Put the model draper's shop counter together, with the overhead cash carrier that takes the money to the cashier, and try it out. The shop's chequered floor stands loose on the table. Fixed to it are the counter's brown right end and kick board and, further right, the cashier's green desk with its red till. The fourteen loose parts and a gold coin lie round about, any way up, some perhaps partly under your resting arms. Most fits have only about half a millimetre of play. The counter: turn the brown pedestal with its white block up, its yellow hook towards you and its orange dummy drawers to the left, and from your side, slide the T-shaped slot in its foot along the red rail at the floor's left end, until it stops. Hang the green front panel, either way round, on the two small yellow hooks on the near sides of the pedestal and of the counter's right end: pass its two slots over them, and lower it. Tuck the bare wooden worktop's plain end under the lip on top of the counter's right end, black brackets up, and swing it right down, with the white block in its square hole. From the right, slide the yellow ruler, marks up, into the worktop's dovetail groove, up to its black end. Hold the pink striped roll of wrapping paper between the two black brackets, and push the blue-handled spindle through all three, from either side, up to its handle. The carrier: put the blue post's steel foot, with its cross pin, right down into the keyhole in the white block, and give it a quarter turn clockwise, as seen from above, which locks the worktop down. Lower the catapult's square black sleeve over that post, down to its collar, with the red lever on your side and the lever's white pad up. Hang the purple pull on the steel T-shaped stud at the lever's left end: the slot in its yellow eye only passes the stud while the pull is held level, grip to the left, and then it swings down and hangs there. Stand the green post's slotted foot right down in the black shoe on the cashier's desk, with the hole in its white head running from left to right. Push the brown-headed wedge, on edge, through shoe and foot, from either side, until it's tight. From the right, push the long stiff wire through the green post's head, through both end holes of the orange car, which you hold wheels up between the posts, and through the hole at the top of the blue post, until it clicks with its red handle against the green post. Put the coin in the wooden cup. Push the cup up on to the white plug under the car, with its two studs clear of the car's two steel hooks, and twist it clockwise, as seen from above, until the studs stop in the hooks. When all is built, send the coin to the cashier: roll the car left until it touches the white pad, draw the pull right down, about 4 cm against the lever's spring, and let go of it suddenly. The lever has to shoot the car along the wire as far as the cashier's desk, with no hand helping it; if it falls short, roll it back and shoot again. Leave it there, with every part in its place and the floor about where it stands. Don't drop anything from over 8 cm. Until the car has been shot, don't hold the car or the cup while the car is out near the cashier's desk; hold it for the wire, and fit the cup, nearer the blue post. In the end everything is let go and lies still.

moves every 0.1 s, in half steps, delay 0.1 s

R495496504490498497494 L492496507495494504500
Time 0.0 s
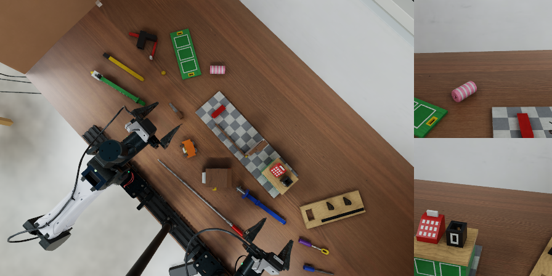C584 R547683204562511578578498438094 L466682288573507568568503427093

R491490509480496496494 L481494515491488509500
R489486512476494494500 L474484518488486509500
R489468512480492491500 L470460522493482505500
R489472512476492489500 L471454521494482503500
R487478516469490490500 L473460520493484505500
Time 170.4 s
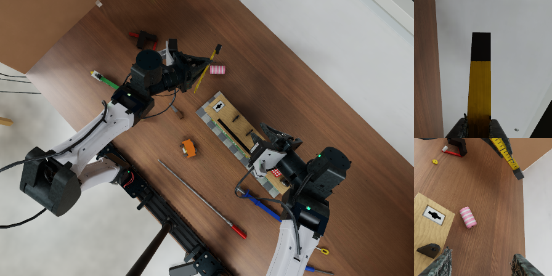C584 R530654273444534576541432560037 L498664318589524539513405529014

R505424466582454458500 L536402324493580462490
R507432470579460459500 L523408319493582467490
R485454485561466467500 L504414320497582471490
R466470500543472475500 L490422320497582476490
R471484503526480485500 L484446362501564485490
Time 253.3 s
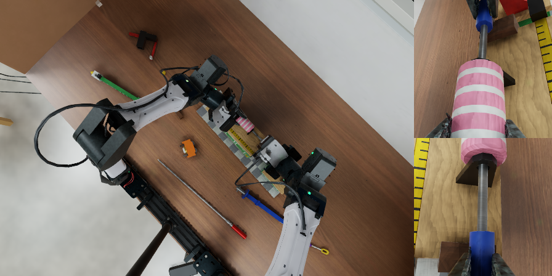C584 R543694267467571562572476565013 L523691286579542455439549438030

R492492519497504494490 L497504496
R490496519497506494490 L497504496
R490498522496506495490 L496504495
R488500523496506495490 L496504495
R483498527496504495490 L497504496
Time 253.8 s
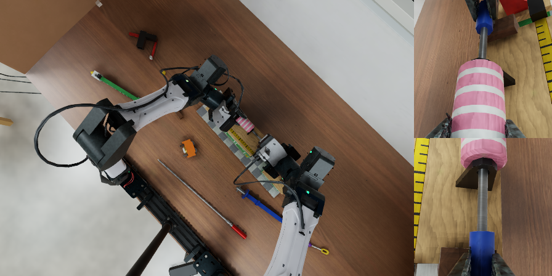C584 R542694267468572562572476565013 L523691286579542455439549438030

R481498531496504495490 L497504496
R500500500500500500490 L496504495
R500500500 L496504495
L496504495
L496504495
L496504495
R500500500 L496504495
L496504495
L496504495
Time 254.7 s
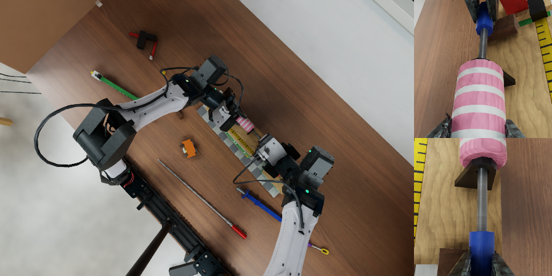C584 R542694268468572562572476565013 L523691286579542455439550438030

L496504495
L496504495
L496504495
L496504495
L496504495
L496504495
L496504495
L496504495
R502494501499502497490 L496504495
R502488501498504495490 L496504495
R501482503498504492490 L496504495
R503476504499506490490 L496504495
R503470504498506487490 L496504495
R503468504498506487490 L496504495
R501474507498506487490 L496504495
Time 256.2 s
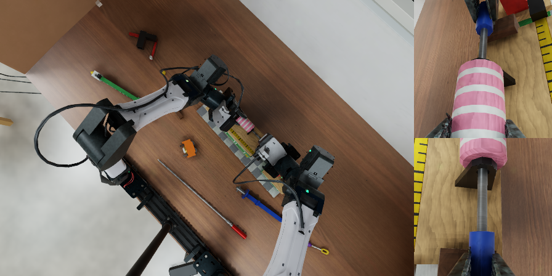C584 R542694267469573561572477565013 L523691286579542455439550438030

R499478511499506488490 L496504495
R497482514500506491490 L496504495
R493488517499504493490 L496504495
R491492520499504493490 L496504495
R488496523498504495490 L496504495
R488498523498504495490 L496504495
R483496527498504495490 L496504495
